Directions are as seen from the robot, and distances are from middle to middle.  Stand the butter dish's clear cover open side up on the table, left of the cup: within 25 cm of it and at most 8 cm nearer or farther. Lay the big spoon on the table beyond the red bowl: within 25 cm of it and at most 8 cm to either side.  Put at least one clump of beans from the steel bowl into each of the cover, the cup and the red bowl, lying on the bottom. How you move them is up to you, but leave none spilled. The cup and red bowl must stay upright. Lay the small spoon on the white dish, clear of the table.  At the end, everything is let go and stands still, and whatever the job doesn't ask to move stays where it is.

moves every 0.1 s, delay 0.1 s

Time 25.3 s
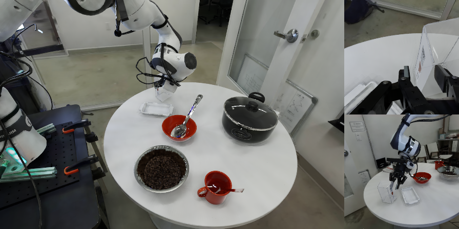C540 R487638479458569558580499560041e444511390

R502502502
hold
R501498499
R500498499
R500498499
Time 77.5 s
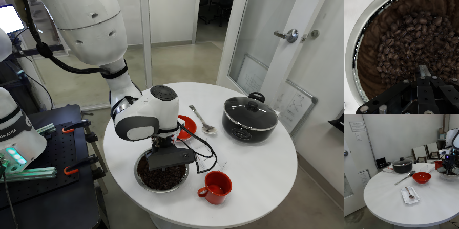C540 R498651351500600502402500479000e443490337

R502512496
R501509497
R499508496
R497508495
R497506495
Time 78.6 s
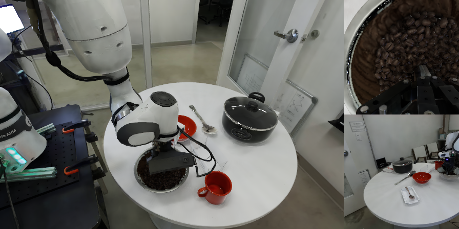C540 R498656351500600501402501479000e445494337

R497503496
R497503496
R497503496
R497503496
R497503496
R497503496
R497503496
R497503496499500501531
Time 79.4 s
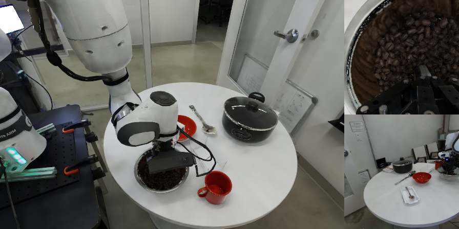C540 R498656351501600501402501479000e446494338

R498502496499500501531
R497503497499500501527
R496503497499500501517
R496503498499500501508
R497503499
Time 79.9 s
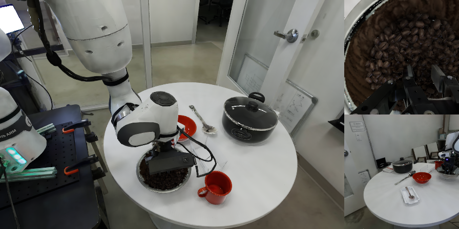C540 R499656350501600500402501479031e446494338

R497502499
R497502499
R497502500
R497502500
R497502500
R497502500
R498502500
R498502500
R498502500
R498502500
R497499500500502501500
R497496500500503501500
R495497500500503501500
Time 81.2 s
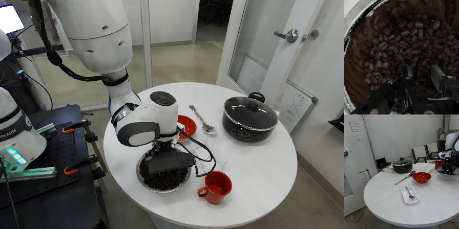C540 R499656350501600500402501480031e446494339

R494498499
R494498500
R494498500
R494498500
R494498500
R494498500
R494498500
R494498500
R494498500
R494498500
R494498500
R494498500
R494498500
R494498500
R494494500
R493491500
R493491500500501501505
R493491500500501501505
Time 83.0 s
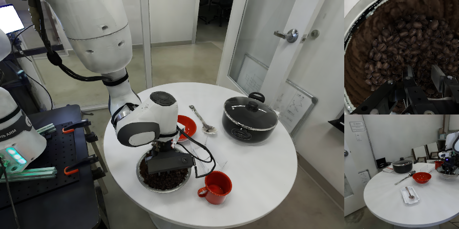C540 R498656350501600500402501482033e446494338

R494491500
R496490500
R496490500
R496490500
R497490500
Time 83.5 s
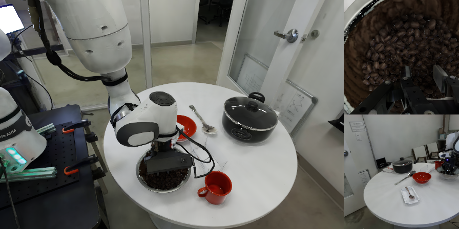C540 R497656350500600500402500482037e445493339

R498491500
R500493500
R501496501
R501499501
hold
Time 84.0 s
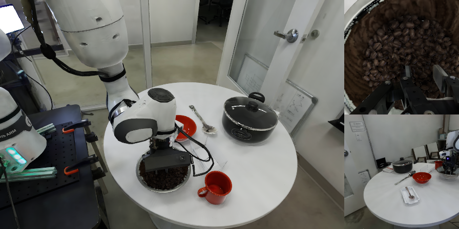C540 R496653350500600499401500483037e444491339

R501502500
R501502500
R501502500
R501502500
R501502500
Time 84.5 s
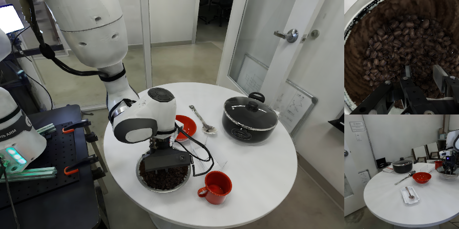C540 R496653350500600499401500483037e444491338

R501502500
R501502500
R501502500
R501502500
R501502500
R501502501
R502505501
R503508501
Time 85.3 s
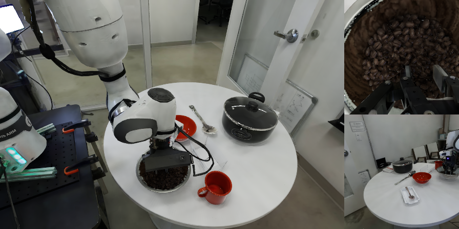C540 R496653350500600499402500482037e444491338

R505508502
R506507501
R506505501
R506503501
R506502501
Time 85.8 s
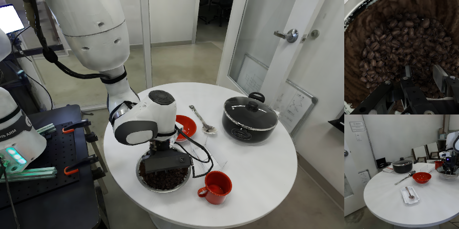C540 R496655350499600500402499482037e445492338

R505501501
R505501501
R504501501
R503501501
R502501501
hold
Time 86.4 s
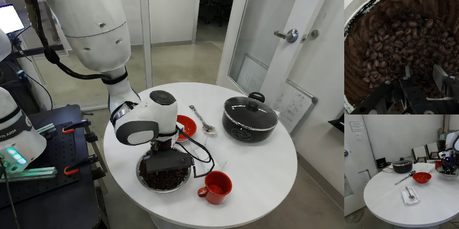C540 R497655351499600500402499482037e445493338

hold
hold
hold
hold
hold
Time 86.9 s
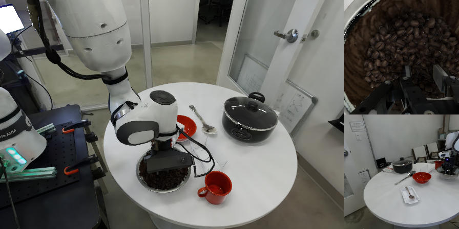C540 R497655351500600500402500482037e445493339

hold
R499503500
R499506500
R499508500
R500507501
R500506501
